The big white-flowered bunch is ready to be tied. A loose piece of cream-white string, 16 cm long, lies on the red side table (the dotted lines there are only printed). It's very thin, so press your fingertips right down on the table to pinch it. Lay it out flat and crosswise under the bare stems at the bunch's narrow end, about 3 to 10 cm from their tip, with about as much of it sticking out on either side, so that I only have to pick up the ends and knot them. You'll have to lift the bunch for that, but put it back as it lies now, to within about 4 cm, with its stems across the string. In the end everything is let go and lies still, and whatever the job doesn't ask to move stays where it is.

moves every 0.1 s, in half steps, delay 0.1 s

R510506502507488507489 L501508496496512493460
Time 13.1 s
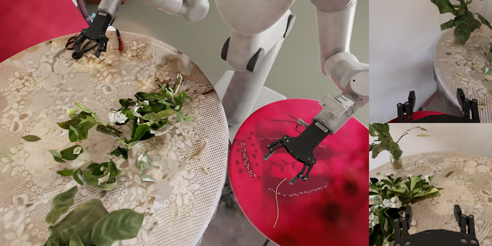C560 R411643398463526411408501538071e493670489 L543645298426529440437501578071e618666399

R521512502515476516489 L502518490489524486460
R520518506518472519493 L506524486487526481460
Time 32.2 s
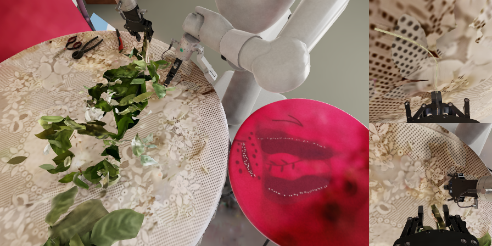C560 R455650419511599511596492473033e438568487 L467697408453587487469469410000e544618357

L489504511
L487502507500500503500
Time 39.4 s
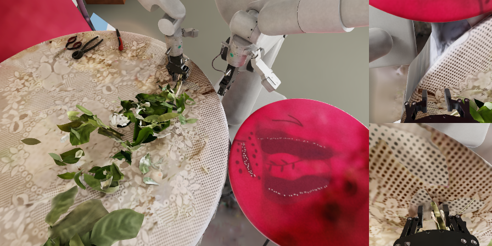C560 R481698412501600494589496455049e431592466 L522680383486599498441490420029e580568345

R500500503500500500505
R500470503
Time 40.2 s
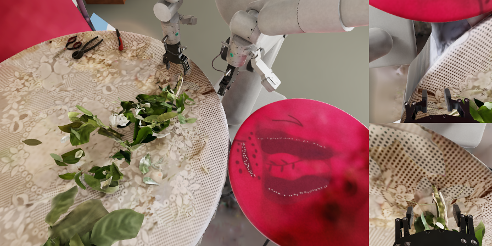C560 R479682413501600495589496455070e432585473 L522680383486599498441490420029e579568345

R490470496
R490466501
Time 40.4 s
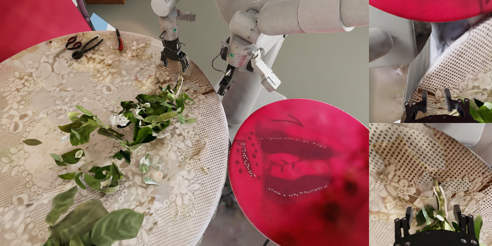C560 R478680413501600495589496455070e432584476 L522680383486599498441490420029e579568345

R489466497e507470516
R489472497e508468509
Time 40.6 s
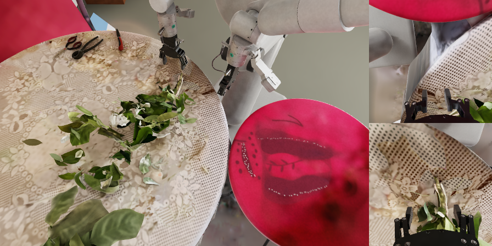C560 R478676413502600494589496454070e432582477 L522680383486599498441490420029e579568345

R489478497
R493482499
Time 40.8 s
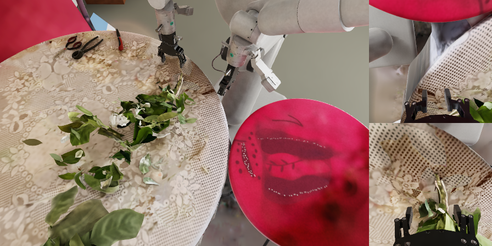C560 R477674413501600494589496455070e433579478 L522680383486599498441490420029e579568345

R494486500
R494486500
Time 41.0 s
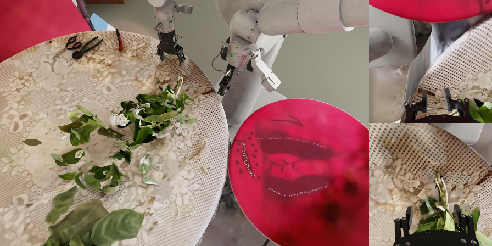C560 R476673413501600494589496455070e433579479 L522680383486599498441490420029e579568345

R496484499e507482504
R494484497e507480504
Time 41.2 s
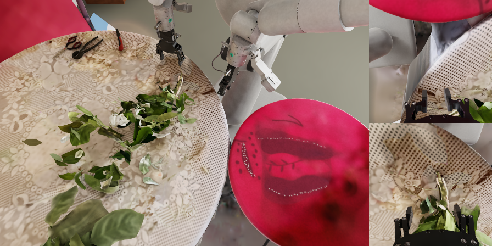C560 R476672413502600494589496455070e434578480 L522680383486599498441490420029e579568345

R493490499
R499496499
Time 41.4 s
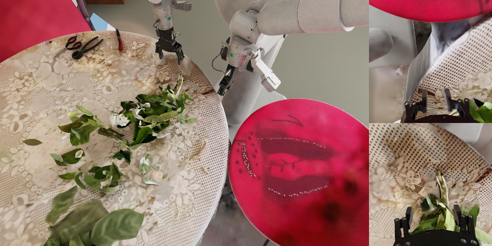C560 R475670413501600494589496455070e434576480 L522680383486599498441490420029e579568345

hold
hold
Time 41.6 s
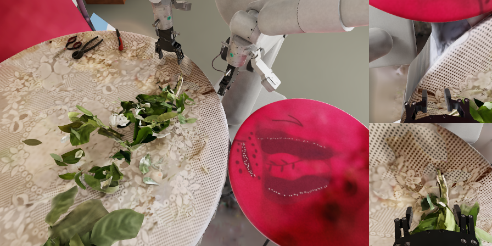C560 R475670413501600494589496455070e434576480 L522680383486599498441490420029e579568345

hold
hold
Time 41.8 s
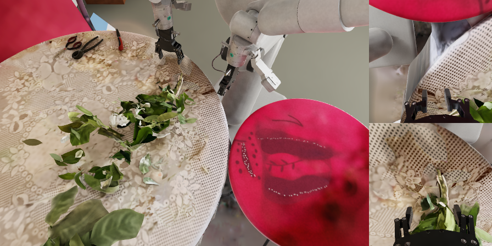C560 R475670413501600494589496455070e434576480 L522680383486599498441490420029e579568345

hold
hold
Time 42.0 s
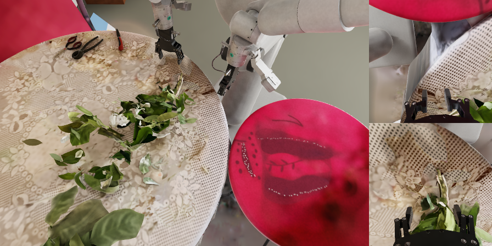C560 R475670413501600494589496455070e434576480 L522680383486599498441490420029e579568345

hold
hold
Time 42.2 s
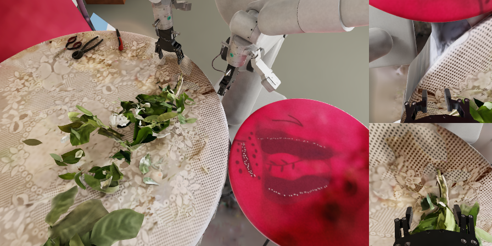C560 R475670413501600494589496455070e434576480 L522680383486599498441490420029e579568345

hold
hold
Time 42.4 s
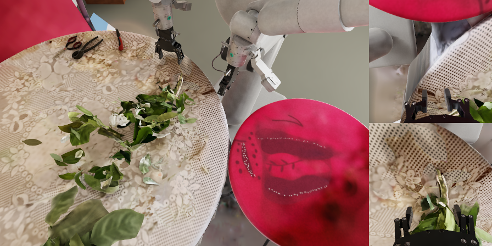C560 R475670413501600494589496455070e434576480 L522680383486599498441490420029e579568345

hold
hold
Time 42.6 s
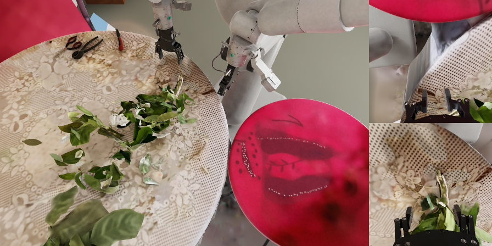C560 R475670413501600494589496455070e434576480 L522680383486599498441490420029e579568345

done
